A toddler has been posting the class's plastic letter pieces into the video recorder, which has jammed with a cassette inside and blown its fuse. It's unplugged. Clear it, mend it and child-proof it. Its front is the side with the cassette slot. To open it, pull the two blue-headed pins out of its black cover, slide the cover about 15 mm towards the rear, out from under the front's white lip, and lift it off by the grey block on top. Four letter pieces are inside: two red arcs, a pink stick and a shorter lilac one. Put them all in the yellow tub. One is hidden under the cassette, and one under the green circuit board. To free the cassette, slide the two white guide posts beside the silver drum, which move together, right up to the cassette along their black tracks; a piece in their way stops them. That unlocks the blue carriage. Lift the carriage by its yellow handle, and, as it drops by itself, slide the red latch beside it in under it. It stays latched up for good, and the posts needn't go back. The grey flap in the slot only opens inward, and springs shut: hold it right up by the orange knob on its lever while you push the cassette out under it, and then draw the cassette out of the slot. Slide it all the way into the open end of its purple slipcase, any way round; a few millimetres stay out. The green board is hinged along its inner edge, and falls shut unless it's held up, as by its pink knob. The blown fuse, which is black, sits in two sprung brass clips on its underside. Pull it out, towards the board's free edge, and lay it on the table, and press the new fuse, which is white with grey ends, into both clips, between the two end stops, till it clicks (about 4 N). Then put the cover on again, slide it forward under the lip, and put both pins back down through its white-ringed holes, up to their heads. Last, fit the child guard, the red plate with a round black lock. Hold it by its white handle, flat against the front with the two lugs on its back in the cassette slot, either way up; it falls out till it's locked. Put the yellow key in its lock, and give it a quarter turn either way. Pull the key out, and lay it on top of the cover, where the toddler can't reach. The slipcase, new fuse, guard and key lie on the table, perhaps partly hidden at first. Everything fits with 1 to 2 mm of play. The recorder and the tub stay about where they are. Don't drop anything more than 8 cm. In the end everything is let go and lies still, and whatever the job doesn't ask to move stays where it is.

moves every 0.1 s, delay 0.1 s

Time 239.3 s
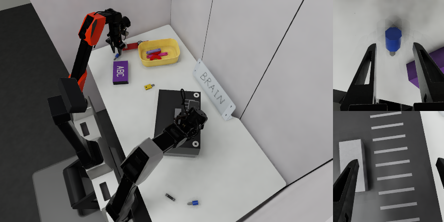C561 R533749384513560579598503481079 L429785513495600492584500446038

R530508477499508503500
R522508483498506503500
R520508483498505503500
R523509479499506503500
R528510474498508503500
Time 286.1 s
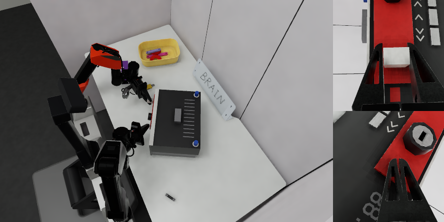C561 R483768382553540575486417554000 L485767415554508416486599501024

R508499501
R507499501
R505499500
R504499499
R505499499
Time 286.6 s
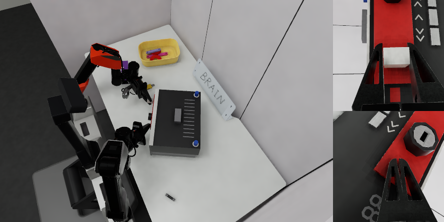C561 R485769383551540576486417553000 L485767415554508416486599501024

R505498500
R504498500
R504499499
R504499499
R504499499
R504499499
R504499499
R504499499
R504499499
R504499499
R504499499
R504499499
R504499499 L502500500500499500521
R504499499 L502500500500499500521
L499500500500501500513
hold
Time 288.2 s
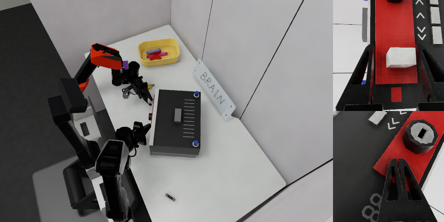C561 R486769383552540575486417553000 L486767415554508416487599501043

hold
hold
hold
L486500506500500502500
L473500512501499504500
L473497515500497506500
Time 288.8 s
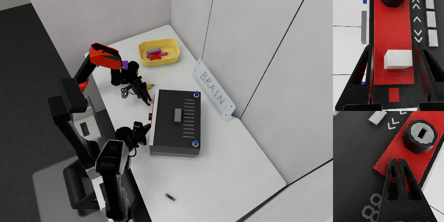C561 R486769383552540575486417553000 L484768415553508416485599501044

L479494514499496506500
L491494512497493509500
L501495512495490513500
L505495511494489514500
L506496510494490514500
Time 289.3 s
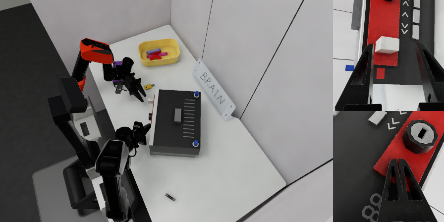C561 R486769383552540575486417553000 L477768422560516421465593492044

L507496509495490513500
L507496509495489513500
L506496508495489513500
L506497508495488512500
L506497508495488512500
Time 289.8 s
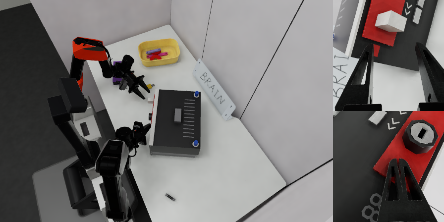C561 R486769383552540575486417553000 L480768427569525432445579474044

L505499508495488512500
L505498508494487511500
L505499507494487511500
L504500507495487511500
L505500508495487511500
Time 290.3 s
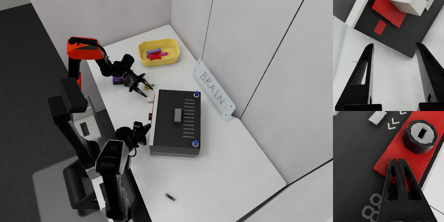C561 R486769383552540575486417553000 L482770431577536447438561451044

L505500508495486510500
L505500508495486510500
L504501507495486509500
L504500507495485508500
L503502507495484508500
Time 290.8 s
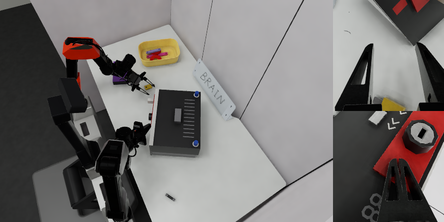C561 R486769383552540575486417553000 L484772436581547464444544430044

L504502507495484507500
L504502507495484506500
L503503507496484506500
L503503507495483505500
L503503506495483504500
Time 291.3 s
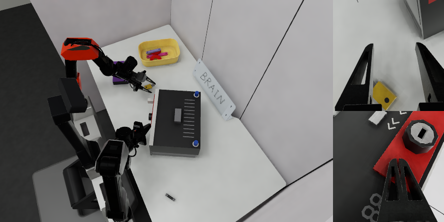C561 R486769383552540575486417553000 L486774441582555485464530412044

L502504507495483504500
L501505507494483504500
L499506508494483503500
L498506509494483503500
L496507510494483503500
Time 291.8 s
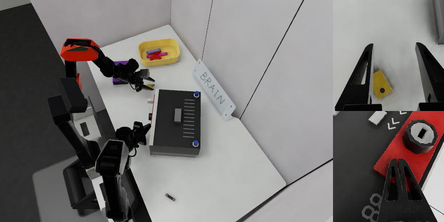C561 R486769383552540575486417553000 L486774446581558504491520402044

L495506510494483502500
L492507512494483502500
L491508514493482502500
L489508515493483502500
L488507514494486502500
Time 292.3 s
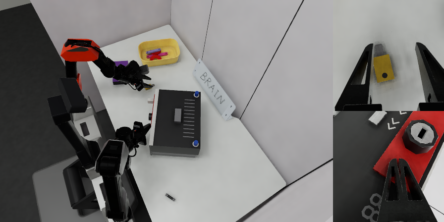C561 R486769383552540575486417553000 L482778452574563523525506403044

L490505512496489502500
L493507508498493501500
L496508504499496501500
L496510504499497501500
L497510504499497501500
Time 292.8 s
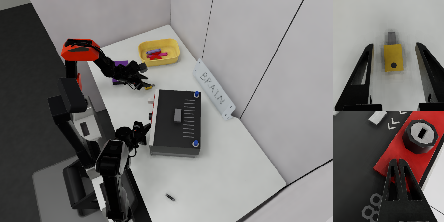C561 R486769383552540575486417553000 L479780455570566529538501407044

L496510504499497501500
L497510503499497501500
L497509503500497501500
L498506503
L498504501
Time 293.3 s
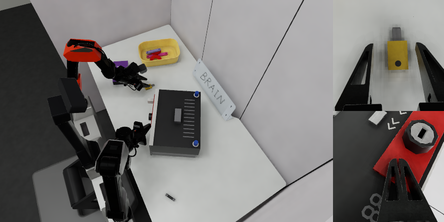C561 R486769383552540575486417553000 L478784456568566531541500409044

L499502501
L499502501
hold
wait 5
L501506499
L501511497
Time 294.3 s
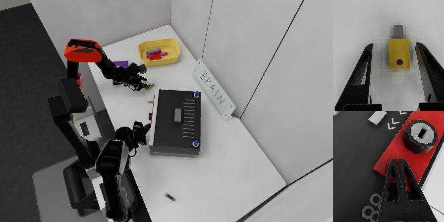C561 R486769383552540575486417553000 L477785457568567531542500409044

L500514496
L500513496499501501500
L501510496
L501509496
L501509495
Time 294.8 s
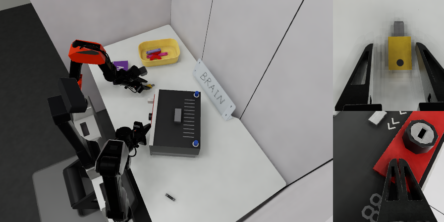C561 R486769383552540575486417553000 L478789456568566532543500410044

L501509495
L500508496500502501500
L500505498
L500502499
hold
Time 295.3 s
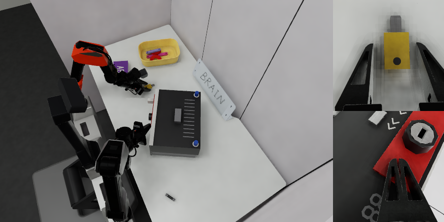C561 R486769383552540575486417553000 L478792455568567531542500409044

L501500498
L500500498
hold
L500500499500500500492
L500500499500500500492
L500499499500500500484
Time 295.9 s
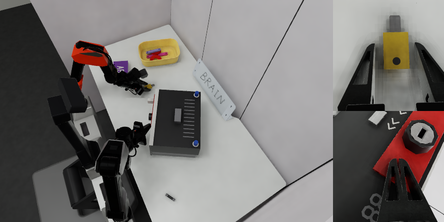C561 R486769383552540575486417553000 L478792455568567531541500409038

L500499500500500500484
L501499500500500500484
L500500500500500500484
L500500500500500500492
L500500500500500500492
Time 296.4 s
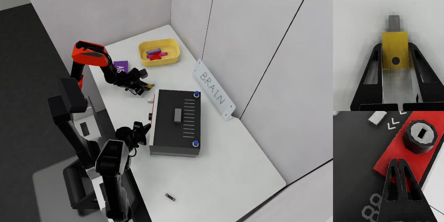C561 R486769383552540575486417553000 L478792455568567531541500409026

L500499500500500500492
hold
L500497500
L500496500
L500497500
L500498500
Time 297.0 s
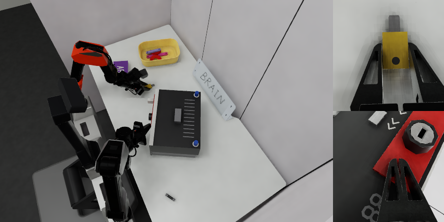C561 R486769383552540575486417553000 L478792455567567531541500409026

L501498500
L501498500
hold
hold
hold
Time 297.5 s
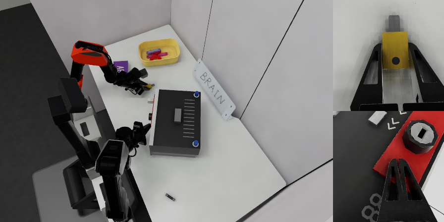C561 R486769383552540575486417553000 L478792455567567531541500409026

hold
L500487500
L500475499
L500470486501503498490
L499472473501506496490
L498483475501506498490
L495487474501507499490
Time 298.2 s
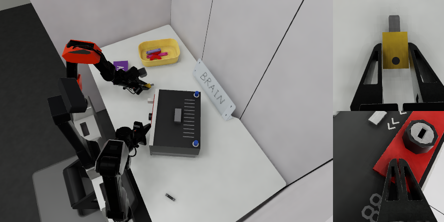C561 R486769383552540575486417553000 L477783449569567528536501407026

L492489469501508499490
L490488464501509499490
L487490465500509501490
L485490465499509502490
L486490467499508502490
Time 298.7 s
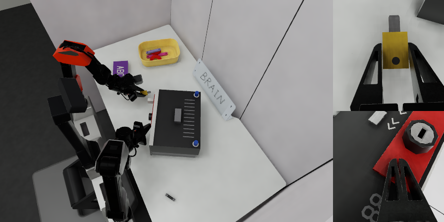C561 R486769383552540575486417553000 L473779434571568519523503403026

L490489465498508501490
L493488463498508501490
L495489464499508501490
L495489464499508499490
L493490463499509498490
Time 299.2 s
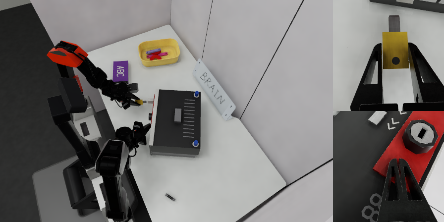C561 R486769383552540575486417553000 L468774417571570508510501401026

L492491463500509499490
L493492466500508498490
L495493469500507498490
L496495475500506499490
L497496480500505499490
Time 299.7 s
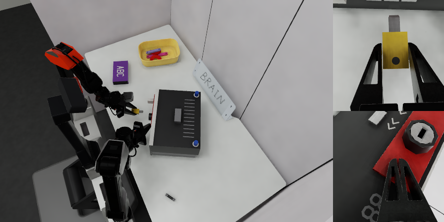C561 R486769383552540575486417553000 L465769401574568497497500400026

L498499489
L504501495
L509502498
L510503499
L509504500
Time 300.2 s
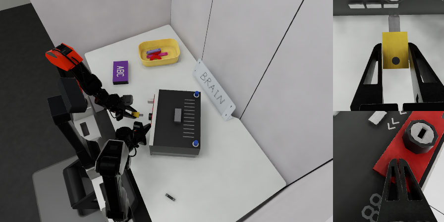C561 R486769383552540575486417553000 L466767396574567494493499400026

L509503500
L509503501
L509503501
L506503501
L503503501
